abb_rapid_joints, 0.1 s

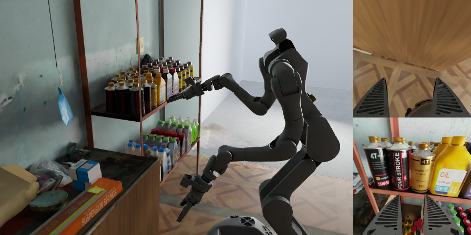R joints -59 -12 28 -133 10 -62 16, 599 -447 72, 91 -10 -41, -11 -99 2, 58. L joints 67 -1 1 -103 0 55 0, 447 216 -322, 51 -2 -86, -1 -100 2, 119. Base. Camera 281 1614 706, 12 -93 -34, -99 -13 0
T_ROB_R: MoveAbsJ [-59.1,-11.9,28.5,-133.0,9.8,-62.2,15.9], vmax, fine, tool0;
T_ROB_R: g_MoveTo 58.0;
T_ROB_L: MoveAbsJ [67.4,-0.8,0.6,-103.0,0.1,54.8,-0.1], vmax, fine, tool0;
T_ROB_L: g_MoveTo 118.8;
Set_base [0.0,0.0,0.0];

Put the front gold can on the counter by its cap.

T_ROB_R: MoveAbsJ [-54.8,-13.6,29.9,-130.6,10.3,-61.6,16.8], vmax, fine, tool0;
T_ROB_R: g_MoveTo 57.7;
Set_base [-0.2,-0.1,0.0];
